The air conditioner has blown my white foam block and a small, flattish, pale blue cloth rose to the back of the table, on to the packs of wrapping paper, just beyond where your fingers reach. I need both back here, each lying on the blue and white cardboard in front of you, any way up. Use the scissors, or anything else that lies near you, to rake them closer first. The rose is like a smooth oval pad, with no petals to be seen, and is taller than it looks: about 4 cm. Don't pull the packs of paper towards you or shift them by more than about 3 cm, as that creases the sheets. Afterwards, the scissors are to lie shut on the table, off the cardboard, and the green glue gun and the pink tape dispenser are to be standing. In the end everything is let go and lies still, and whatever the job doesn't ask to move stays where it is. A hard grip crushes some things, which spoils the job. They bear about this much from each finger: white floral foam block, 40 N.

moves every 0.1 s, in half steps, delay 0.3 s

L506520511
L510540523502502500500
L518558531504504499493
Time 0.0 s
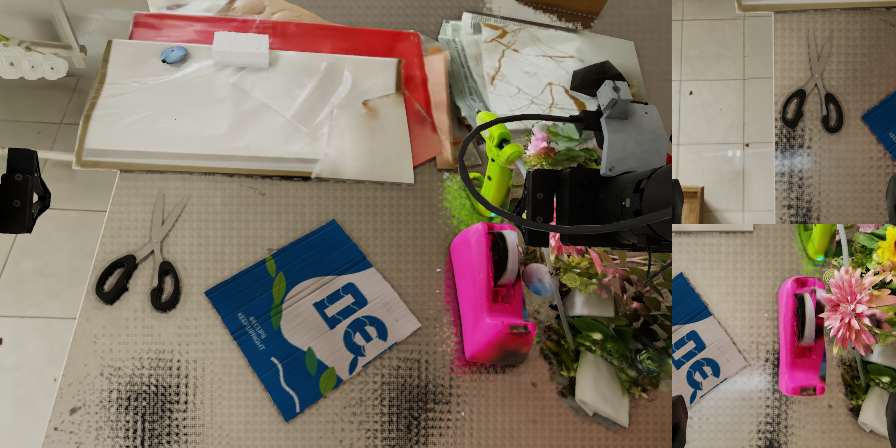C556 R569597321498587548600502501099 L431597319499587549600501501098

L522562533506504499493
L520546523506502499500
L518544523506500499494
L519548529508500501494
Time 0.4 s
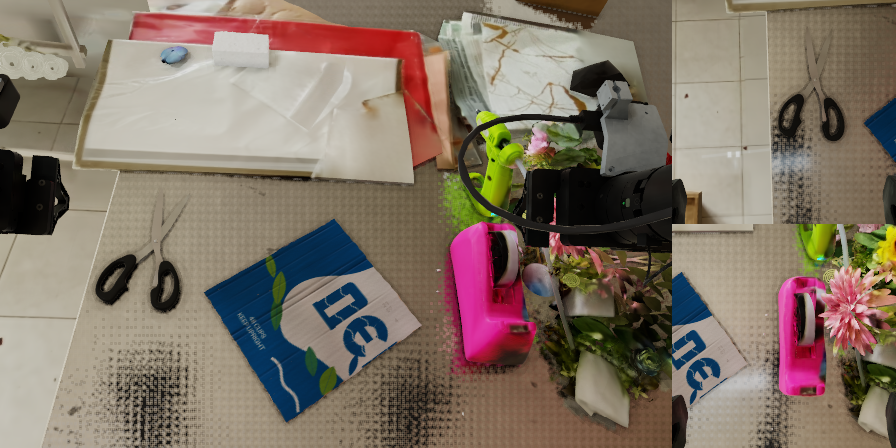C556 R569597321498587548600502501099 L432605324501587549600500498094

L519554529508502499500
L521558529506502499495
L520560533506502499495
L522562533
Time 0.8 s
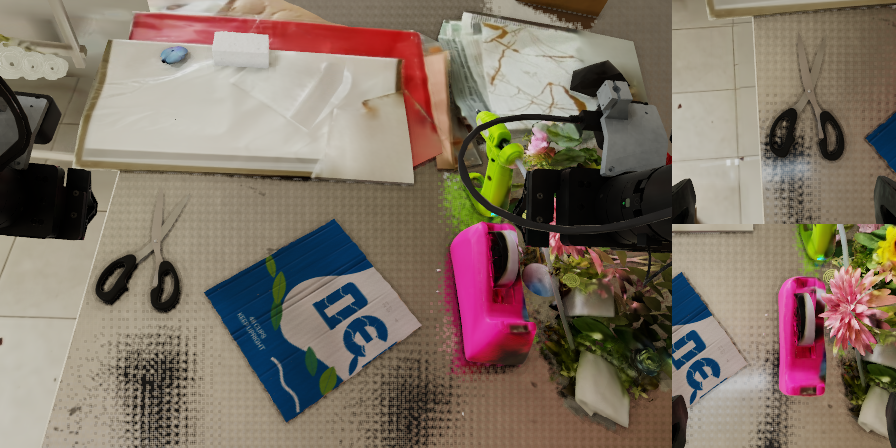C556 R569597321498587548600502501099 L436616329503586551600500495086

L521570535502500498494
L521574537502500498494
L520572533502500498500
L520572533500502498495
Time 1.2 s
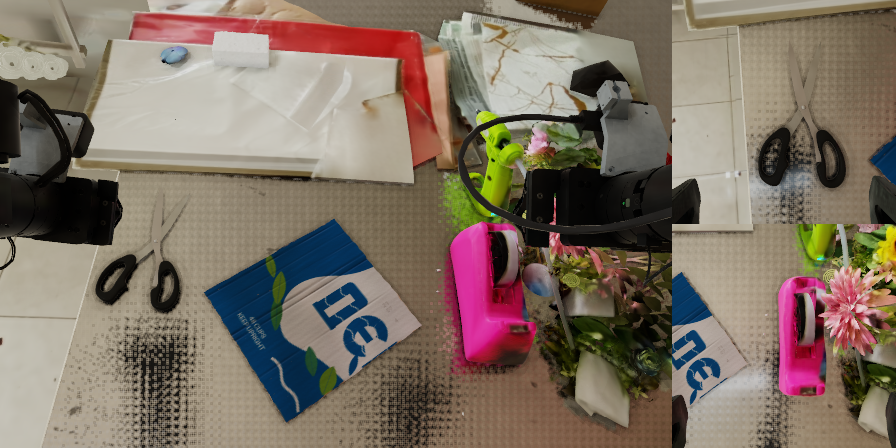C556 R569597321498587548600502501099 L439626335504584554600500492080

L520568533500502500495
L518562531
L513542518500500500500
L511532514
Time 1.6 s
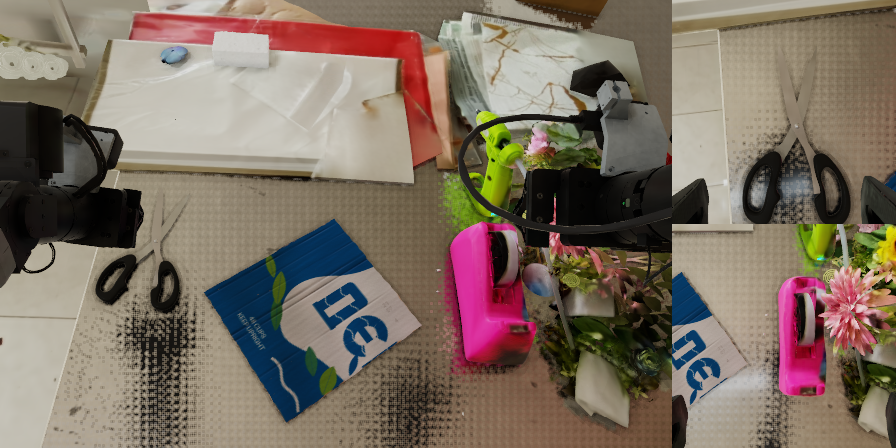C556 R569597321498587548600502501099 L442638342506583556600500490073

L509528517504500499500
L509530517
L508530511
L510522510
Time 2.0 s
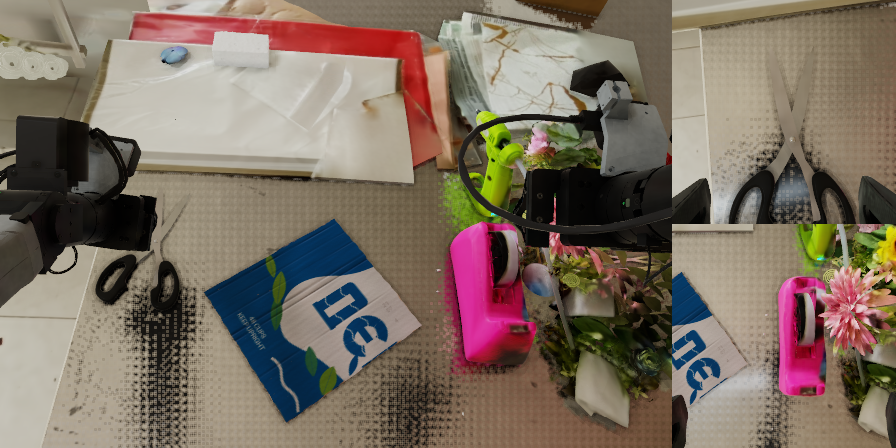C556 R569597321498587548600502501099 L444646346507582557599500489072

L508514509
L508514509500500498495
L506514509502500498495
L508516511
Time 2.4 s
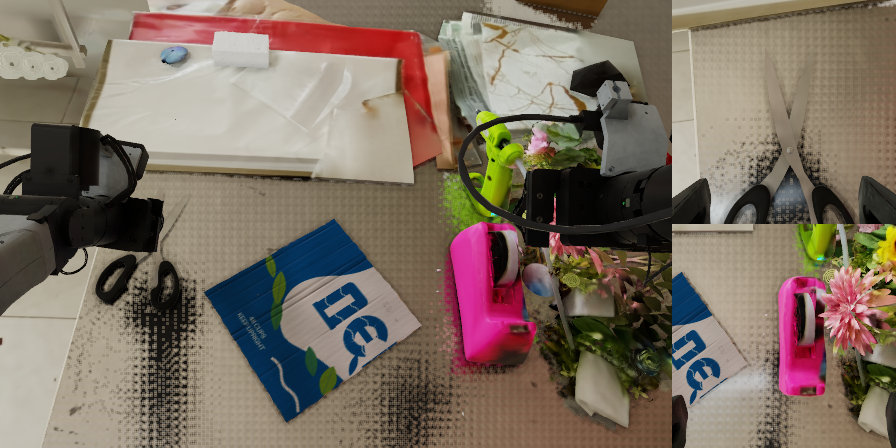C556 R569597321498587548600502501099 L445650347507582557599500488072

L510518508
L509514506
L507508503
L507502503
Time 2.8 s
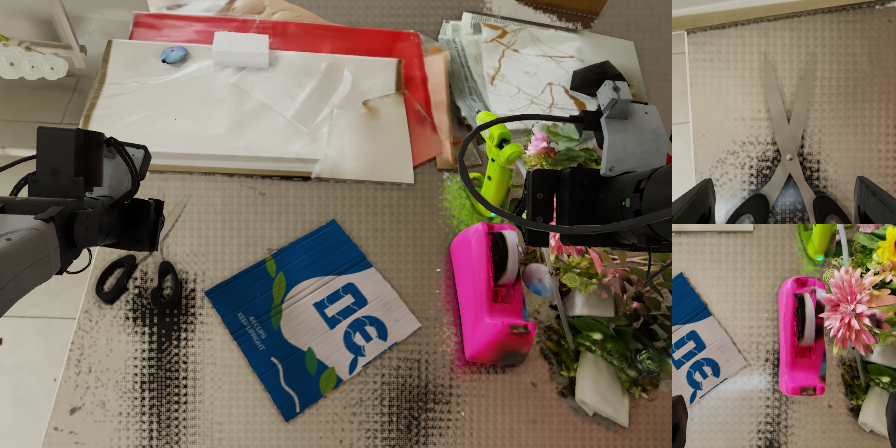C556 R569597321498587548600502501099 L445652349507582557599500488067

L507502503
L507502503
L507502503
L504502501
hold
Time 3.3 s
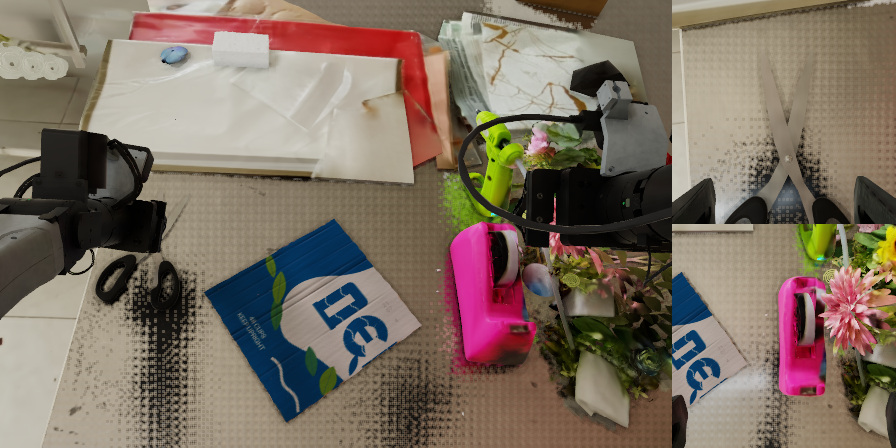C556 R569597321498587548600502501099 L445653349507582557599500488067

hold
hold
hold
L502514514
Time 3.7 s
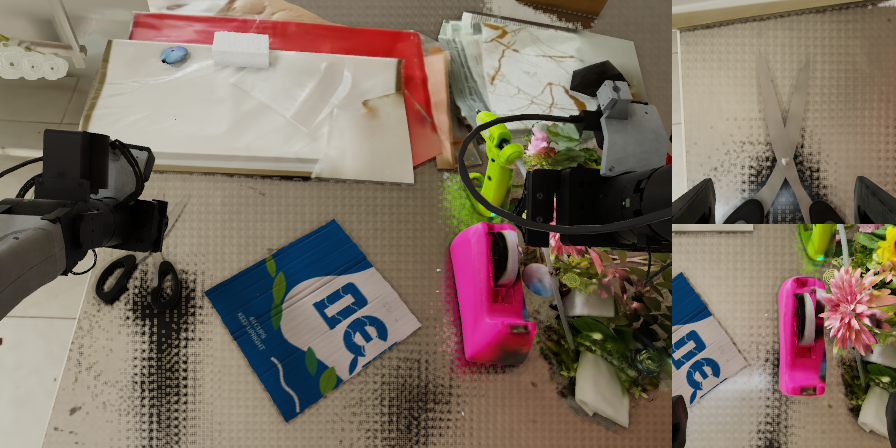C556 R569597321498587548600502501099 L446653349508582557599499488067

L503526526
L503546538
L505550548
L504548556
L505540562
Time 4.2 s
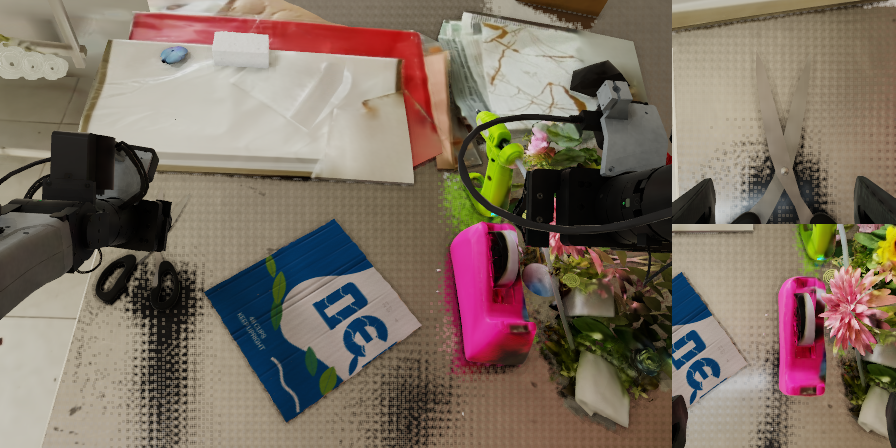C556 R569597321498587548600502501099 L446657351508582557599499488067

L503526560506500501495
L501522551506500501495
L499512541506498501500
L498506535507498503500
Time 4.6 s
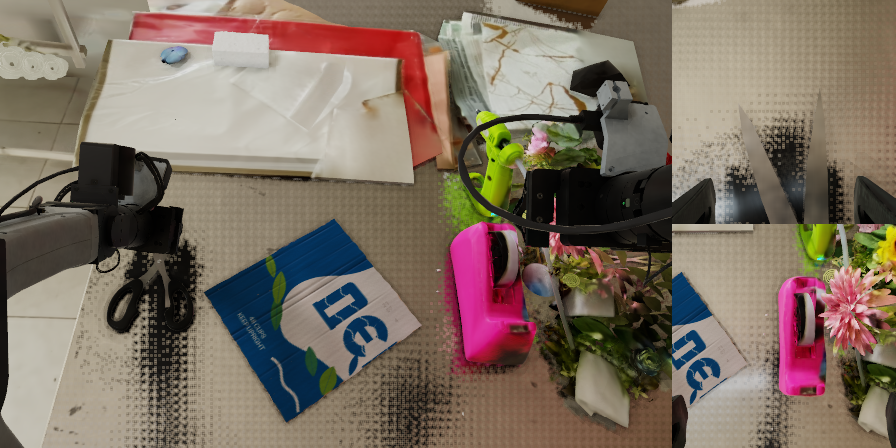C556 R569597321498587548600502501099 L447670357508584554599498488066

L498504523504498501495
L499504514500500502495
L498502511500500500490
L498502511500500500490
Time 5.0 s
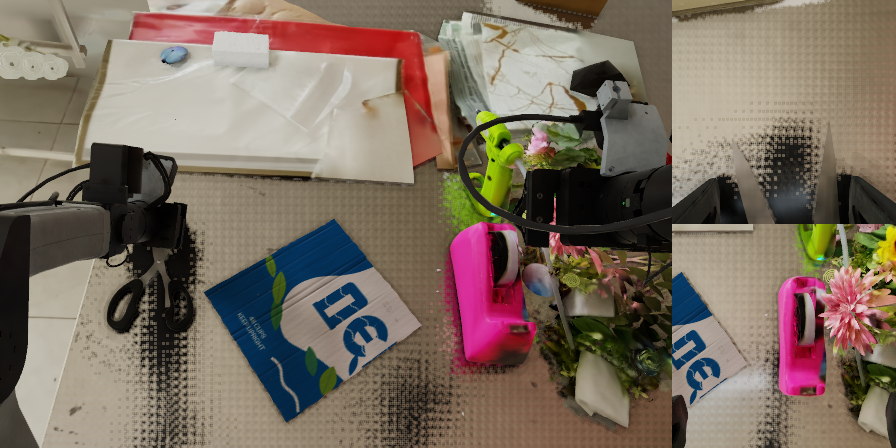C556 R569597321498587548600502501099 L448673362508582557599499488061

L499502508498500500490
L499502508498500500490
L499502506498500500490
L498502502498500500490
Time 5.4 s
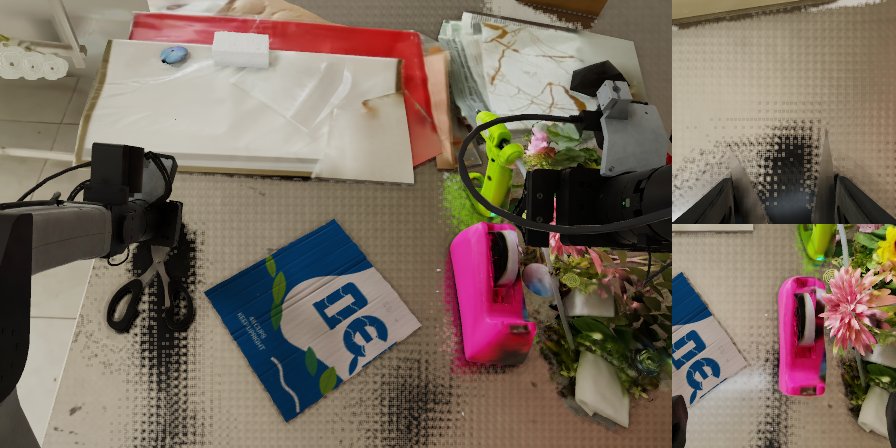C556 R569597321498587548600502501099 L448673363507582557599500488048

L498502498498500500490
L500502498498500500490
L500502498500500500490
L500502498500500500490
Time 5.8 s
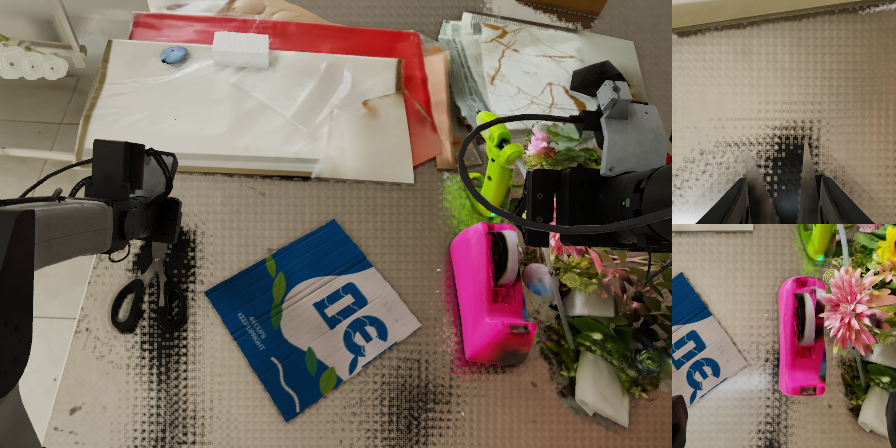C556 R569597321498587548600502501099 L447673364507582557599500488033

L500502498500500500490
L499502496500500500492
L499502496
L501502496
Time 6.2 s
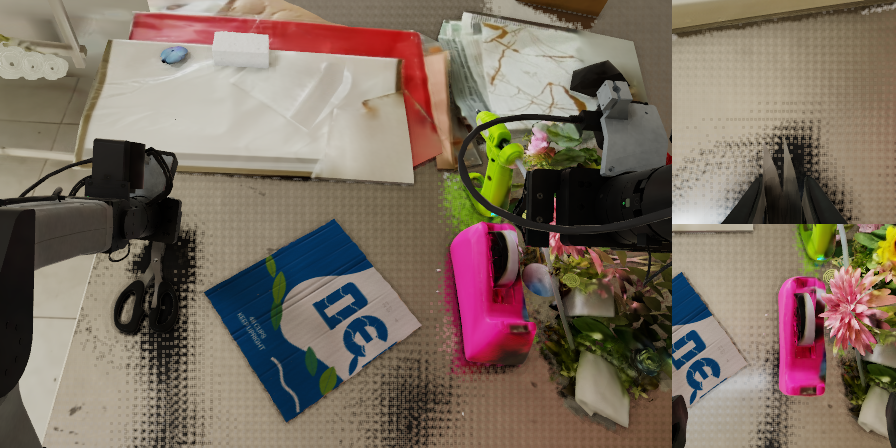C556 R569597321498587548600502501099 L447673364507582557599500489018

L501502496
L501502496
L501502496
L501502496
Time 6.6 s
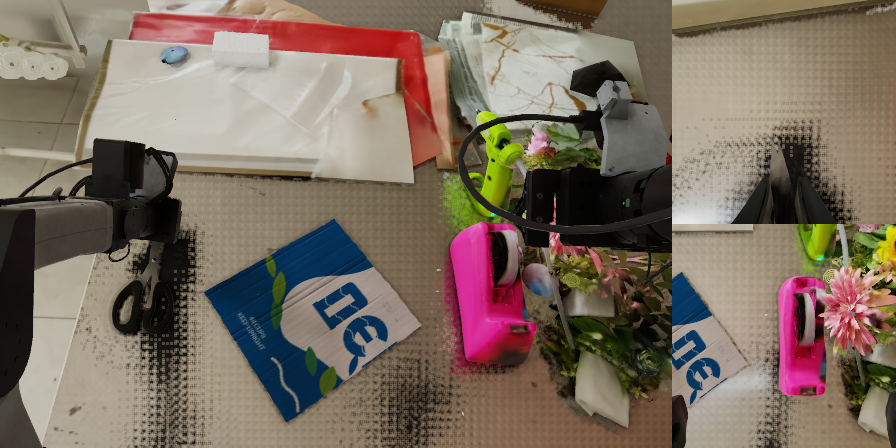C556 R569597321498587548600502501099 L447673364506582557599500489014

L501502496
L501502496
L501502496
L501502496
L501502496498500500540
L501500496498500500540
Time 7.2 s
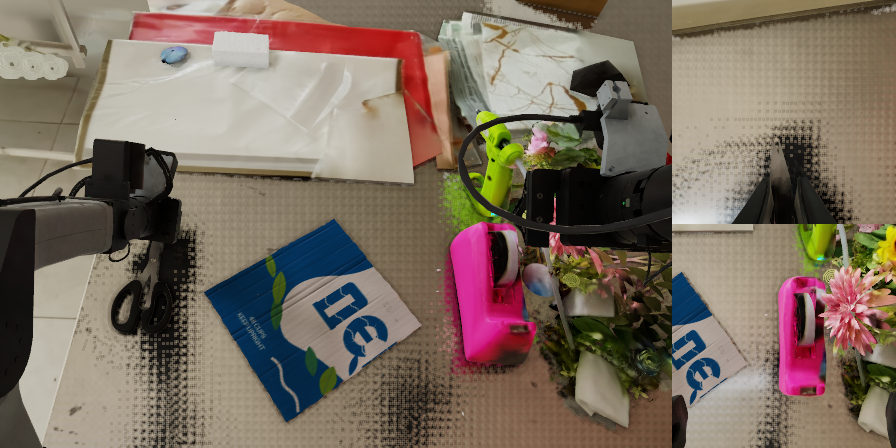C556 R569597321498587548600502501099 L447673364506581558599500489013

L497482492498500500540
L492464487498498502540
L490442469500498502535
L488422455504498501516
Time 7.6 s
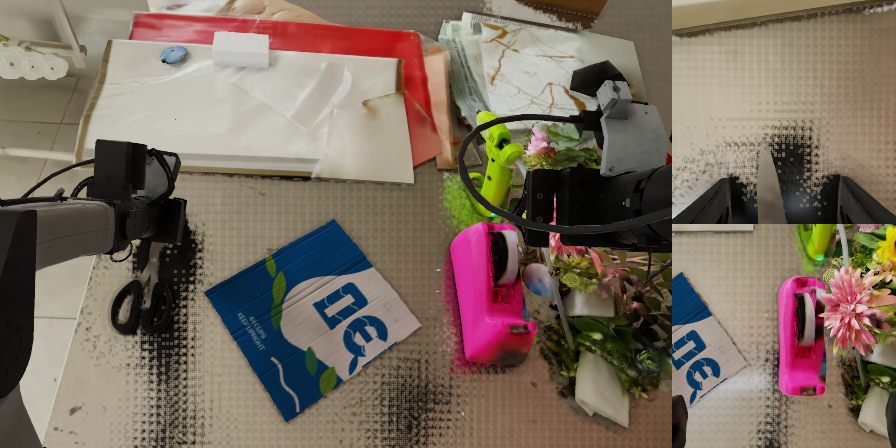C556 R569597321498587548600502501099 L449673364509581557599499487058

L486422448511498502500
L483424450518498501500
L481444451516498501500
L478456447513498502500
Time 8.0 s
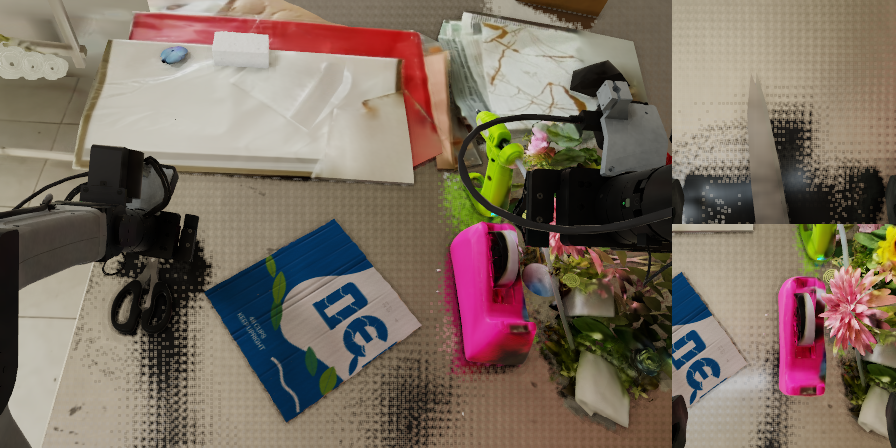C556 R569597321498587548600502501099 L449671354509586550599498487098

L479458451513498502500
L480456455514500501500
L486458476514500501500
L489462482513502502500
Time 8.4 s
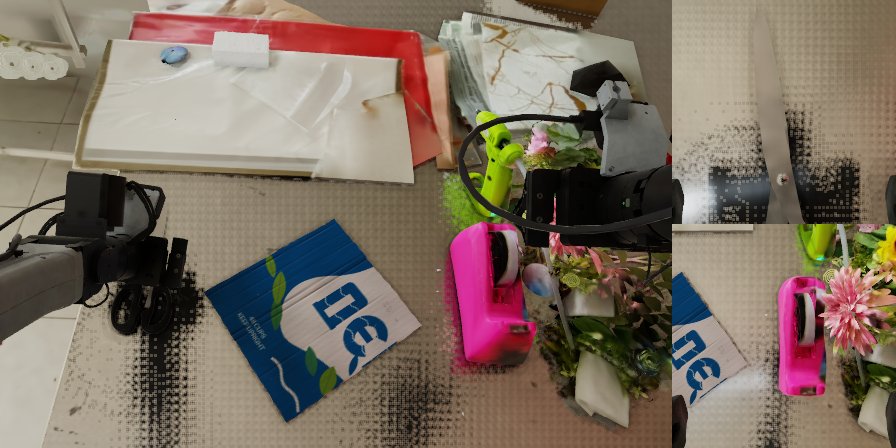C556 R569597321498587548600502501099 L447668341508585551599498488098

L489466484513502502500
L489466482513502502500
L490466490512502500500
L491466496512502500500
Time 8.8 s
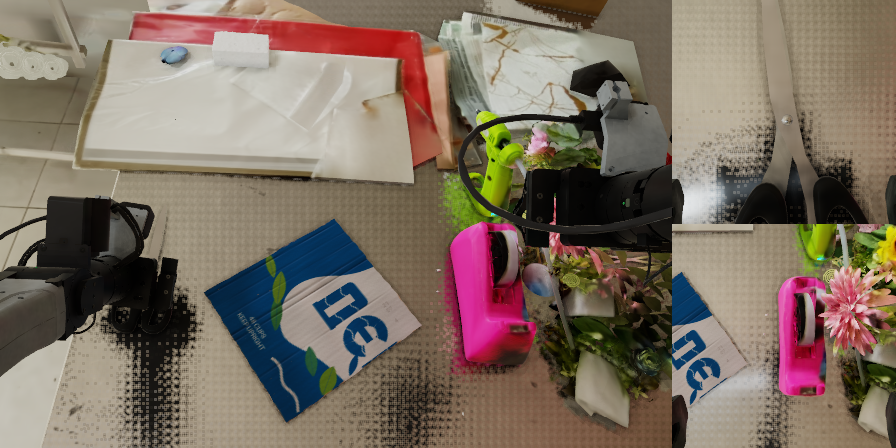C556 R569597321498587548600502501099 L445666333507585553599499489098

L494468501510502500500
L494468501510502500500
L494470501512502500500
L492470499512502500500
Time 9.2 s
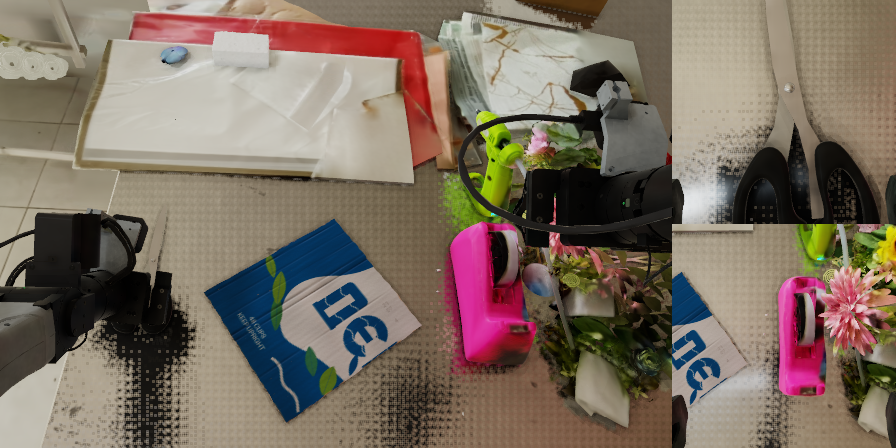C556 R569597321498587548600502501099 L444666329507585553599499488098

L492470499512500500500
L493468505512500500500
L494468511510502500500
L494470513510502500500
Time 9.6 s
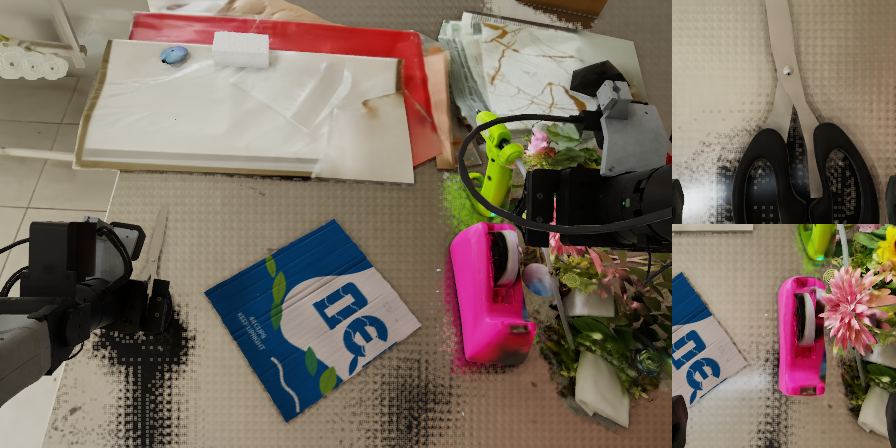C556 R569597321498587548600502501099 L444666326507585553599499488098

L495470517511502502500
L495468519513500502500
L495468519513500502500
L495472517510500500500
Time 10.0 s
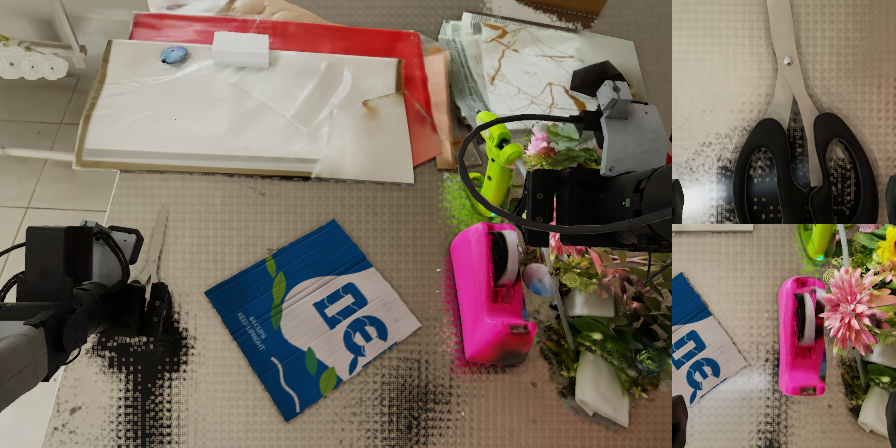C556 R569597321498587548600502501099 L444666325507585552599499488098

L495478515508500501500
L498482513506500501500
L500484512
L500486512
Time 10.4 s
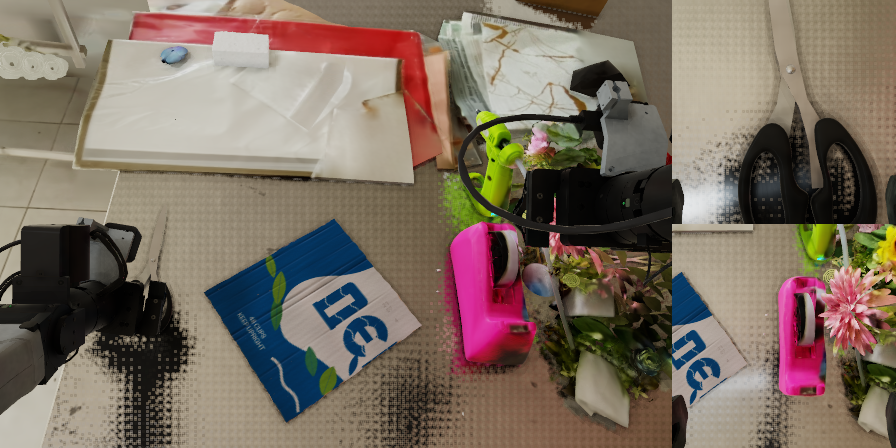C556 R569597321498587548600502501099 L443664325507584555599499488098

L502490510
L501494506
hold
hold
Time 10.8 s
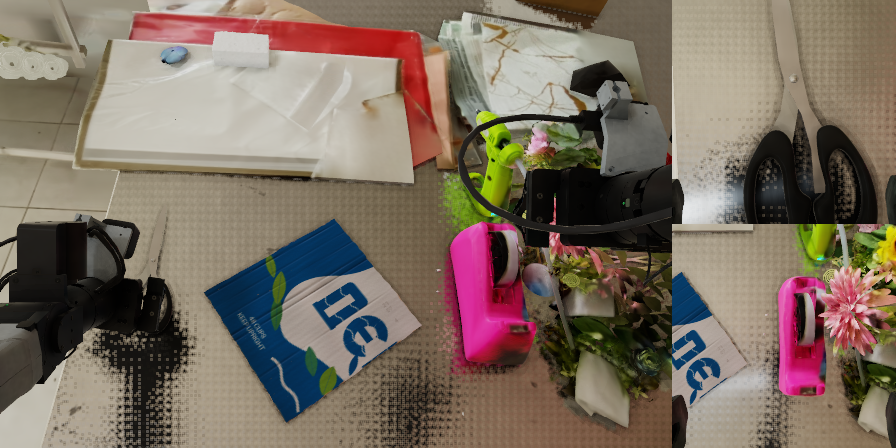C556 R569597321498587548600502501099 L443662326507582556599500488098

hold
L507508495500496500500
L512514488500490498500
L515524479498484498500
L518538466496478499500
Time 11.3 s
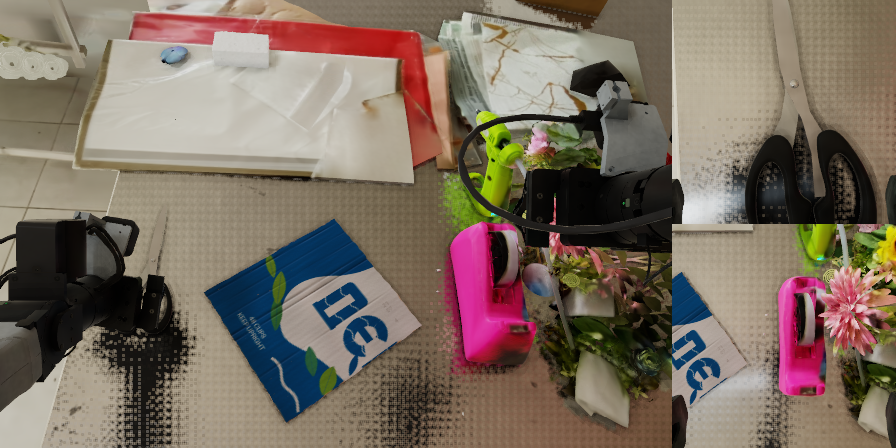C556 R569597321498587548600502501099 L443662327507582557599500488098

L513554459492478499500
L503560461492478501500
L494560469492482501500
L493564471488486502500
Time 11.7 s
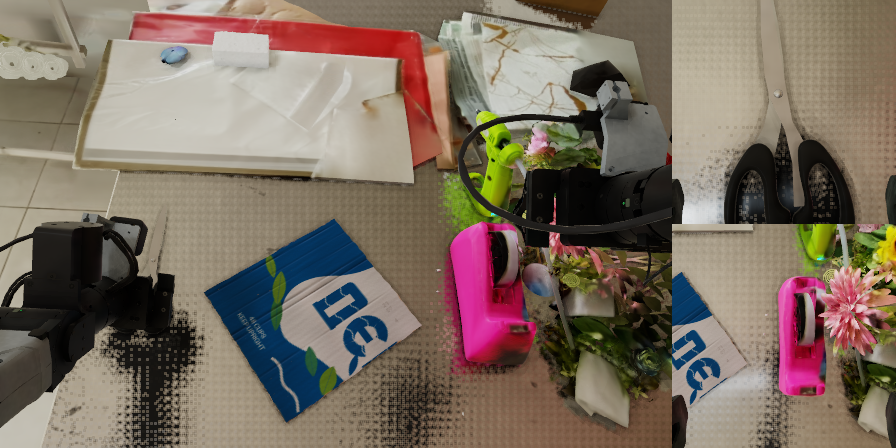C556 R569597321498587548600502501099 L447662327506580560600499492098

L492566469486490502500
L494562469486494502500
L494552467486494502460
L494544469486496502460
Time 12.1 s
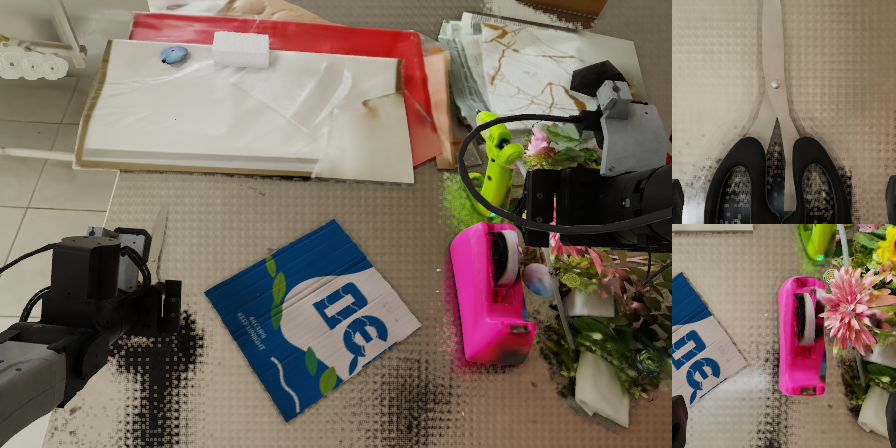C556 R569597321498587548600502501099 L448666327503579562600498498098

L495536470489496504460
L495534470489496504460
L495534470489496504460
L495534470488496502473
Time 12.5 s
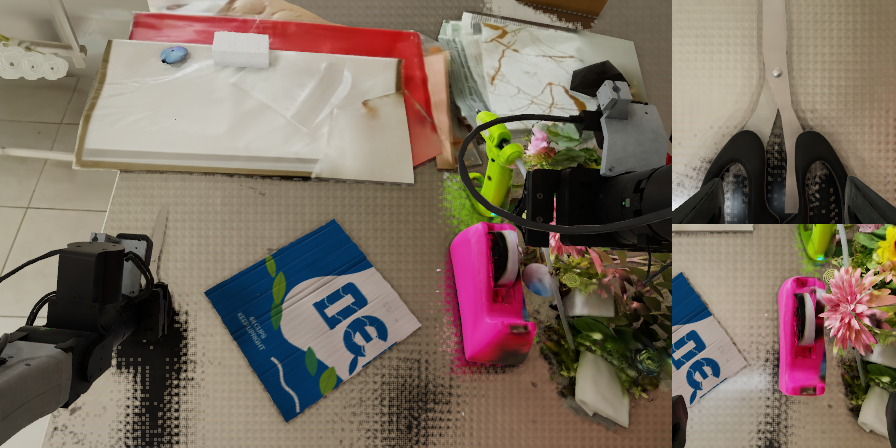C556 R569597321498587548600502501099 L448669326503579561600498499053

L496528476490496502490
L498516486
L499508492
L499506494
